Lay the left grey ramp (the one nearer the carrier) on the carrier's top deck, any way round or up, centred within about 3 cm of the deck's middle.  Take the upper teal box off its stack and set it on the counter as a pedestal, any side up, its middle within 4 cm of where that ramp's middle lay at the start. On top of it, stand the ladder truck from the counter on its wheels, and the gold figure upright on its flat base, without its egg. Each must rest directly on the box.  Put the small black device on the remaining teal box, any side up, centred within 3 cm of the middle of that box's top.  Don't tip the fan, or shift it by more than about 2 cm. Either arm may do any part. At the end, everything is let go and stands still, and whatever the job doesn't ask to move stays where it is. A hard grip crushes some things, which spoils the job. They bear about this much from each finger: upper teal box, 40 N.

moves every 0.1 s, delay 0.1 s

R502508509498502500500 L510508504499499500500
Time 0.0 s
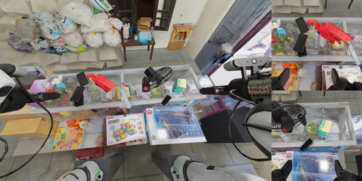C561 R587599301498588547600499506089e575553152 L405595294496587549600500507089e429555144

R504516518495503500500 L520515507499497500500
R508527532492506500500 L535526513498495500495
R511535543489508500500 L548534519498494499495
R513539553486510500500 L556540523498493499492
R515541558484511499500 L559543524497493498500
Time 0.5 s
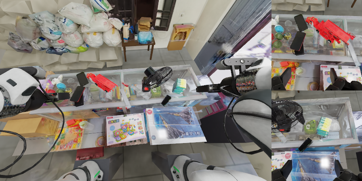C561 R588609308499592540600501501089e575544164 L416604297492588547599502513084e431553146

R517541562484511499500 L560544524497493498494
R517542563484511499500 L561543525497493497500
R518542563484511500500 L561543525497493497495
R517541562485511500500 L562544525496493497500
R517541561486511500500 L562544525496493497494
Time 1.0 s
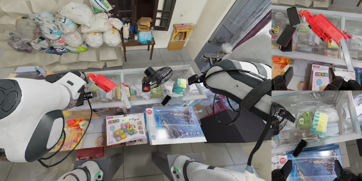C561 R593626327501598521599501489089e577529198 L437620304488589544597502522076e434543158

R516541559486510501500 L563543525496492496500
R515540554486510501500 L563541527496492496493
R513539549486509501500 L562541528495492496500
R510535541488508501500 L560542530495492496493
R508532534490507501500 L559543531495491496500
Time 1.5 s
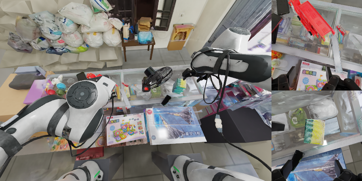C561 R597642346500600505598501478089e580530230 L459637310486591539595501532068e440534178

R506529526493505501500 L553542531496493497495
R504526520496504500500 L549541530497494497500
R502524515498503500500 L543539529498496497500
R501524513 L539538527498498497500
R501524513 L534535525498499496500
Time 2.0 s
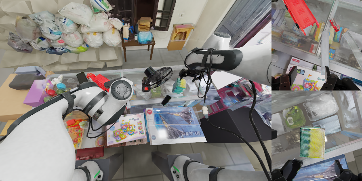C561 R599655352500600499597500475089e582535246 L475653318482592536592503539063e443530204

R500526513 L532532523498500495500
R500518511 L525520518498500494500
R499509509 L518511512497499494500
R499501507 L511504509498499496500
R499496506 L505499506
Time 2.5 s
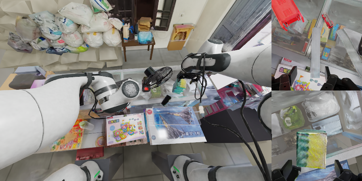C561 R599663354500600499597500475089e583538251 L482662323486593533592500539063e433530225

R499495505 L503496504
R499496504 L501495504
R498497503 L501495504
R499497503 L501495504
R500498502 L501495504
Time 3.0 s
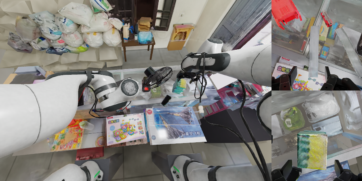C561 R599662355500600500597500474089e583538251 L482662323487594533592499539063e431530228

R501498501 L501495504
L501495504
L501496503
L501497502
hold
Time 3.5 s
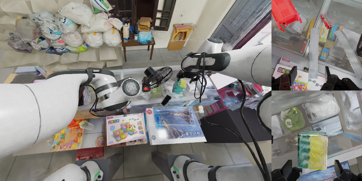C561 R599662355500600500597500474089e583538251 L483661324485593534592500539063e431530228

hold
hold
hold
hold
hold
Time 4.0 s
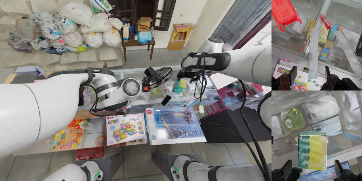C561 R599661356500600500596500473089e583538252 L483661324485593534592500539063e430531230

R498505505 L497512505
R497511511500501500500 L495523510
R497516512 L494539515
R498520511 L496552518495501496500
R499521509 L497561520494501495500
R500520507 L497565521493501495500
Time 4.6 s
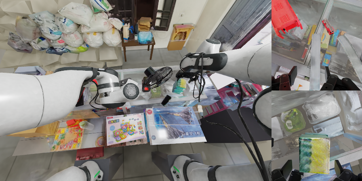C561 R598665358500600500596500473089e583539254 L478669330482590539592501539063e425535240

R500518505 L499559519494500496500
R500516504 L500550516496500497500
R500515503 L503537512497501498500
R500515503 L504526509
R500515503 L504518506
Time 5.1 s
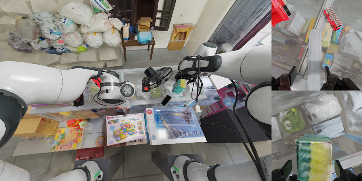C561 R598670358500600500596500472089e584541257 L476687336485593534592501538063e419546258

R500516502 L503515504
R500516502 L502515503
R500516502 L502516502
R499513502 L502513501
R499509501 L503510500
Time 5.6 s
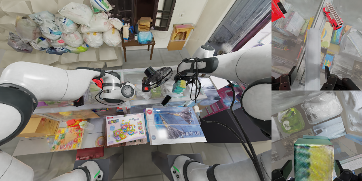C561 R598674359500600500596500472089e584543259 L476691337485592535593501538063e419550262

R499506501 L503507499
R500504501 L502505499
R500503501 L502504499
R500503501 L502503499
R500503501 L502503499
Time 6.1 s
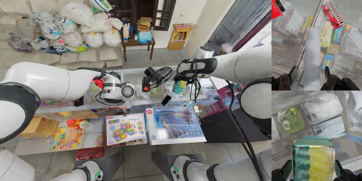C561 R598675359500600500596500472089e584543260 L476693337485593534593501538063e419551263

R500503501 L502503499
R500503501 L502502500
R499503501
R499503501
R499502501
hold
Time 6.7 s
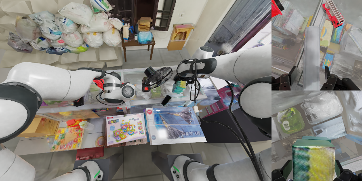C561 R598676359500600500596500472089e584543260 L476693337485593534592501538063e419551263

hold
hold
hold
hold
hold
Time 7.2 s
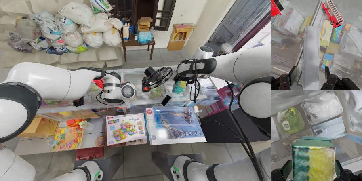C561 R598676359500600500596500473089e584544260 L477693337486593534593500538063e419551263

R500500500499500500460 L499499499500500500460
R500500500499500500460 L499499499500500500460
R500500499499500500460 L499499499500500500460
R500501498499500500460 L499499499500500500460
R500502497499500500460 L497501498500500500464
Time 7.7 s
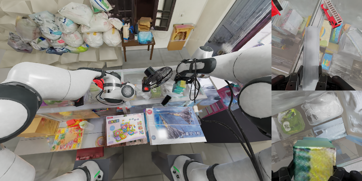C561 R598675360500600500596500473072e584544260 L477693338486593534593500538035e419551263

R501501497499500500460 L498501498500500500464
R501501497 L498500497500500500464
R501501497 L499500497
R501501497 L499500497
R501501497 L499500497
R501501497 L499500497
R501501497 L499500497
R501501497 L499500497
R501489497 L499491497
R501477497 L499481496
R499466493499501500490 L503474487
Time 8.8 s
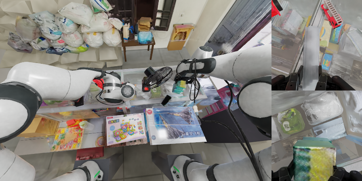C561 R598675359500600499596500473072e583543259 L477693338487593534593499537035e419550262

R496456490500502500490 L504466479
R487460472501508500490 L507462464
R480467455501513500490 L509459452500500503490
R474479435501518500490 L508455447500500504490
R470486422501520500490 L506452446501500505490
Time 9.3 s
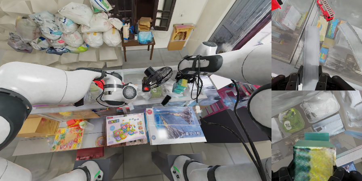C561 R595667352500600498593499462072e582538251 L485684327490594533592497538035e422543253

R469489418502522500490 L500441458502500505490
R469490417503522500490 L493433469503500505490
R479489440504516500490 L485444484504500505490
R477489442504516500490 L478445494505500507490
R484489462505511500490 L479457497505500506490
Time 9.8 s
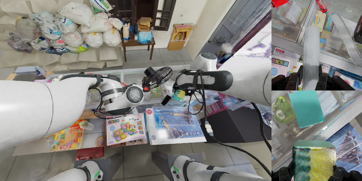C561 R585667327500600496580498440072e578530234 L490666315490595531592497538035e432531229

R477491456504514500490 L484447499504500505490
R466491451504517500490 L481439506504498504490
R454491444504521500490 L476431513504496504490
R443490444505523499490 L462445526503489504490
R438488446505524499490 L453463536502484503490
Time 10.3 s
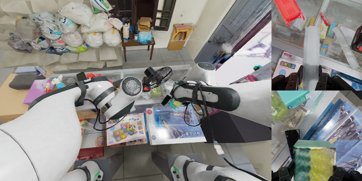C561 R572667311499600495564497423072e576528221 L482647320485593534590499543035e441529210

R435488454506524499490 L447484543499480501490
R434488462506523499490 L444498548498478499490
R434489470505523499490 L446505551497478498490
R433490475505522499490 L452510553496478497490
R433491478504522499490 L457511553495478496490
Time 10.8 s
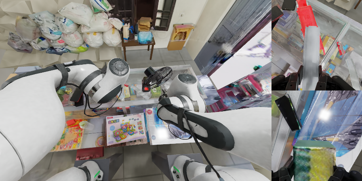C561 R544665296499600496538497407072e572527208 L458642337472590532576500565035e437529216

R433492480504522499490 L460511554495478495490
R431491482504523499490 L465514548496483495490
R430491484504523500490 L468518542496488496490
R430493484503522500490 L479521529497493497490
R430495485502521501490 L489522518497496498490
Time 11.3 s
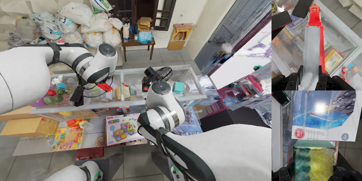C561 R518663288501600499509499400072e568527206 L442647353470592524561499580035e423533236

R440498488501518501490 L498519509498498499490
R449499491500515501490 L502517505
R468500497500509501490 L504510504
R484500502500504500490 L504504504
R495500505 L503500505
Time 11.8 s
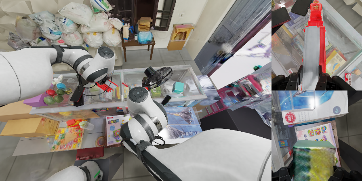C561 R500663282499600499491498400072e565528209 L441654354470593522559500581035e418536242

R500499506 L502499505
R501498506 L502499505
R502497507 L502499505
R502497507 L502499505
R502497506 L502499505
R502498506 L502500504
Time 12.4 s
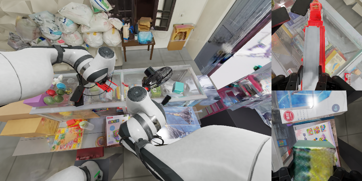C561 R500663282498600498491498400072e564528211 L441653355470593523559499581035e418536243

R502498506 L501501503
R502498506
R502498506
R502498506
R502498506 L499499498
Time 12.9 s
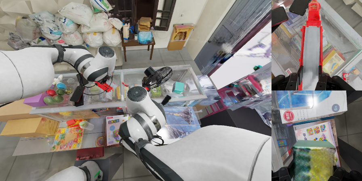C561 R500663283499600498491498400072e564528211 L442654356471593522559499581035e418537244

R501498505 L499499499
R501499503
hold
hold
hold
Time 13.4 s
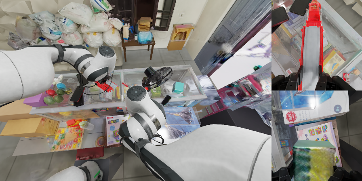C561 R500663284500600499491499400072e564528211 L442654356470593522559500581035e418537244

L501502499
L502505500
L502507500
L502508500
L501507501
L501504501
R495504513 L501502501500500500519
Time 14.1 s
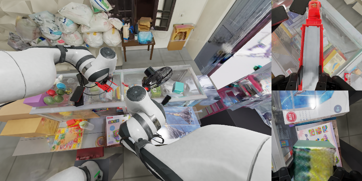C561 R500663284500600499491499400072e564528212 L442656355470593522559500580035e418537245

R490508526 L501500501500500500519
R482515545 L500500501500499500519
R473523557 L500500501500499500513
R467529565496501503490 L500492500496499494500
R463534569495501504490 L501484499492500488500
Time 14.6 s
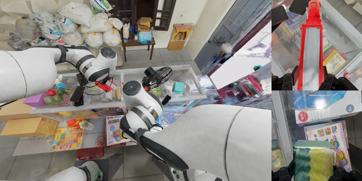C561 R497664299503600505492505400072e563531226 L442656356470593521559501581054e417538245

R462536570495501504490 L501473502486500480500
R464536570495501503490 L498463506482501474500
R467536561496501501490 L495459522484504476500
R469536551496500500490 L495461537486507478500
R474535536497500499490 L501471541489507481495
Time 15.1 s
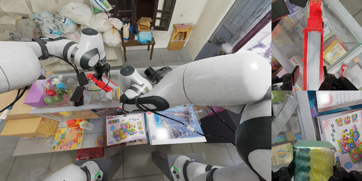C561 R488675326498600502490502401072e561542255 L438643360490599504560503580054e413540248

R479534526498499498490 L506480541490507482495
R486530514498499497490 L511491529493505485500
R491526507498499497490 L513497518496504488500
R495523502499499497490e482513507 L514498508498503492500
R497521499e482510503 L512495501499502494500
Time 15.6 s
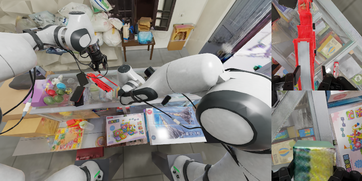C561 R483685334498600500490500400072e557552266 L437640370502600496564502577049e406548258

R498516497 L510492499499502496500
R496511496 L508490498500502496500
R495507496 L507491499500501496500
R496506497 L506492499500501496500
R496506497 L506492498500501496500
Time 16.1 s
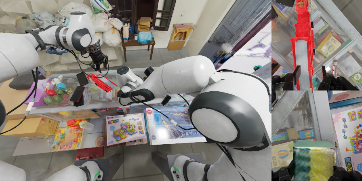C561 R483687334500600501491501400072e555553267 L438640370502600495564502576049e406549259

R496506496 L506492498500501496500
R496506496 L506492498500501496500
R496505496 L506492498500501496500
R496505497 L506492498500501496500
R496505497 L504493499500501497500
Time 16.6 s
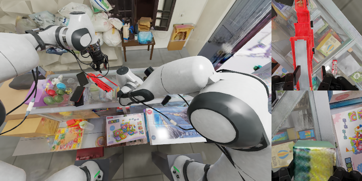C561 R483688334501600501491501400072e554553267 L439639370504600495565501576049e406549259

R496505497 L501494498
R496505496 L499496498
R496505496 L498497497
R496504496 L498498497
R497503497 L498498497
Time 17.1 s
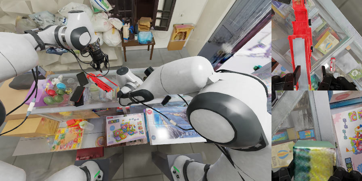C561 R483688334501600501491501400072e554553267 L440638370506600495565500576049e406549259

R497503497 L498498497
R498502498 L498498497
R498502498 L498498497
R498502498 L498497497
R499502498 L498497497
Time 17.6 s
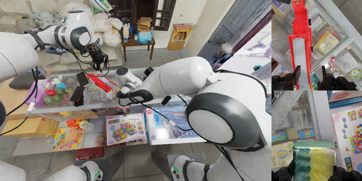C561 R482689333501600501491501400072e553554267 L440638370506600495565500576049e406549259

R499502498 L498498498
R499502498 L499499498
R499502498 L499500498
R499502498 L499501498
R499502498 L499501498
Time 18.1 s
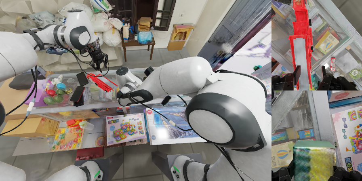C561 R482689333500600501490501400072e553554267 L439638370506600495565500576049e406549258

R499502498499500501517 L499500498
R499502498499499501517 L500500498
R499502498499499500517 L500500498
R500502498499499500512 L500500498
L500500498
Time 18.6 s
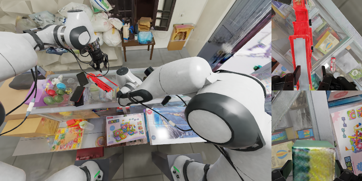C561 R482689333500600500490500401089e553554267 L439638370506600495565500576049e406549258

L500501498
R501499501 L500501498
R501499501 L500501498
R501499501 L500501498
R501499501 L500501498
L500501498
R502488500 L512504500
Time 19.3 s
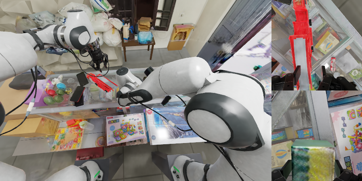C561 R482689333500600500490500400089e553554267 L439638370506600495565500576049e407549258

R502476500 L524508501501500501500
R503465498 L543513504502500502500
R505455495 L558517508503499503500
R511453483500497498500 L567520511504498504500
R518455473501494498500 L569523514504498504500
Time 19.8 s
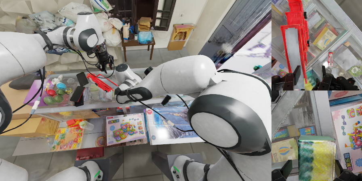C561 R480680334498600500491500400089e554550263 L454640369504600495566501575049e412550260

R529463454501490498500 L563531516504499504500
R539470439502487498500 L556539519504499504500
R548473429503484498500 L539551521504498502500
R552474426504483498500 L526561522503498500500
R562476431505482498500 L513563520502498499500
